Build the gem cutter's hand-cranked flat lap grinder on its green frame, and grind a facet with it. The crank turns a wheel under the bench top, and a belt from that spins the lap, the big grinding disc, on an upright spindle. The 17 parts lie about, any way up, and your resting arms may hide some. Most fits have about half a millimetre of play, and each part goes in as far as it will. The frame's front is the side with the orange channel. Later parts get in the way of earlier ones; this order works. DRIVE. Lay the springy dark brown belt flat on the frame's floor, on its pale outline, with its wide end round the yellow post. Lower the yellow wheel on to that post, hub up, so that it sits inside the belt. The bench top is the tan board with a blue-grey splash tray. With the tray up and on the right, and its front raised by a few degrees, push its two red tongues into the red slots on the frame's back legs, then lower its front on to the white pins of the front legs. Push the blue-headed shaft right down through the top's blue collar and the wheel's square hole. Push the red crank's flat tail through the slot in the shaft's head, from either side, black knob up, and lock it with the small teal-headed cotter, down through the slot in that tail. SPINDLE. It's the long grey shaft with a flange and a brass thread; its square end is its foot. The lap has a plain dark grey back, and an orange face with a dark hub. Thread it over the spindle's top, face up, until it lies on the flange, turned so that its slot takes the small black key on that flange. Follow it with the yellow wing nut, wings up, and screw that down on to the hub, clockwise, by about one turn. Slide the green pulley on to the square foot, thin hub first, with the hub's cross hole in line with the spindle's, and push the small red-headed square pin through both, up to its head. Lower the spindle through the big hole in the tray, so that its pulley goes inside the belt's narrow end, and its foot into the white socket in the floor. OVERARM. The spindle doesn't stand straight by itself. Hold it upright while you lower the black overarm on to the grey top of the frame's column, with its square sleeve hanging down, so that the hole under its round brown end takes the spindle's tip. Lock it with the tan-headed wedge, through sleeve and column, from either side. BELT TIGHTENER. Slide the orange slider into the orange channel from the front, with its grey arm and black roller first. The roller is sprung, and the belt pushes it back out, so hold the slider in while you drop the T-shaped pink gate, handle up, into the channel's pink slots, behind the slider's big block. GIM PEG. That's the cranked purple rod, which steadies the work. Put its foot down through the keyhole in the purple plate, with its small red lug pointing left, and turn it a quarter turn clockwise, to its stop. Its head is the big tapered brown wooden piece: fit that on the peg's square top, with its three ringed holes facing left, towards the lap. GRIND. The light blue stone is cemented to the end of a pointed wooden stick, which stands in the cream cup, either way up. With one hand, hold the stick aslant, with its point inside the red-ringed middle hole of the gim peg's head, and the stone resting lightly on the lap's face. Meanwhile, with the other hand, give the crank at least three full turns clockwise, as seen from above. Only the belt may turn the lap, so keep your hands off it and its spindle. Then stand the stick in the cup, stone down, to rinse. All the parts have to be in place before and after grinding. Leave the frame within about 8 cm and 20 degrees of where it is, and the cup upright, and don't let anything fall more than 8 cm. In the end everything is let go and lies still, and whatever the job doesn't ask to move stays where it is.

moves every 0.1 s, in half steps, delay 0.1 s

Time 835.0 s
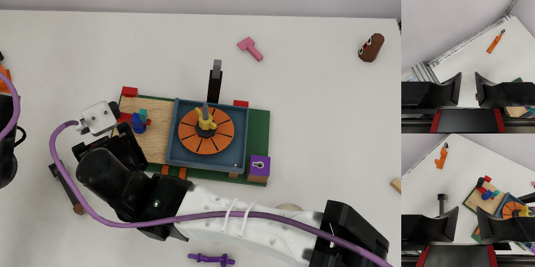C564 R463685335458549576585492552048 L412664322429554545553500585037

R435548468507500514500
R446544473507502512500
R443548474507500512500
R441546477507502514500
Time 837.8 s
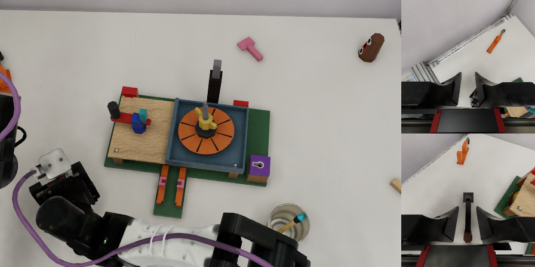C564 R437707329448539576583499556048 L412664322429554544553500585037

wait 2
R495504511
R488510521
R484516528
R488524528
R491526521
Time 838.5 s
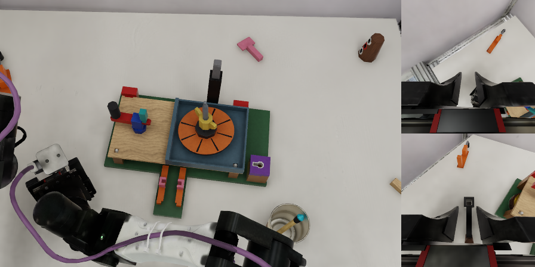C564 R435707332449538577583500555048 L412664322429554544553500585037

R491522513498496496500
R488514511497494498500
R486514510497494498500
R488516511497496498500
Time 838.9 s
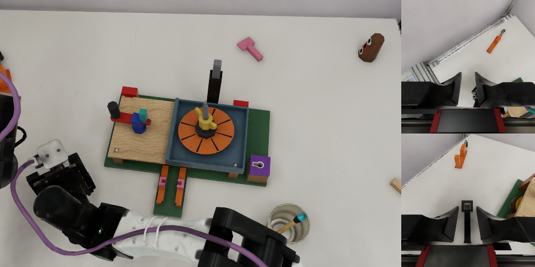C564 R434709336449537578584500555048 L412664322429554544553500585037

R492520509496496495500
R496522502496496492500
R497520498496494492500
R499518494496494492500
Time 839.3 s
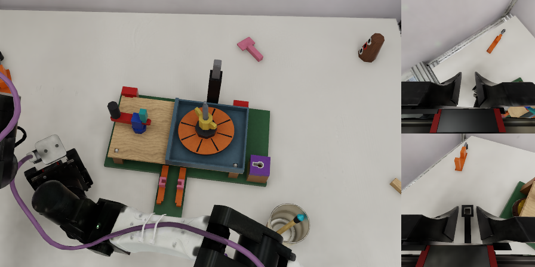C564 R433709337449537578584501555048 L412664322429554544553500585037

R501518496496494492500
R501518496496496492500
R501518496497496493500
R502516497496496495500
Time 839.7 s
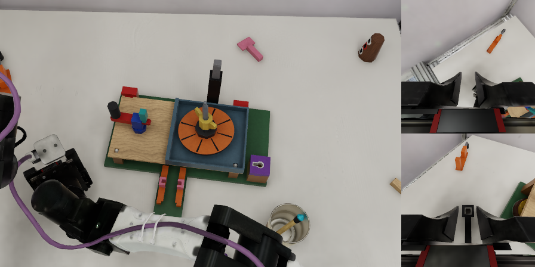C564 R432709337448537577583500555048 L412664322429554544553500585037

R502514497
R502510497
R503508499
R503506499
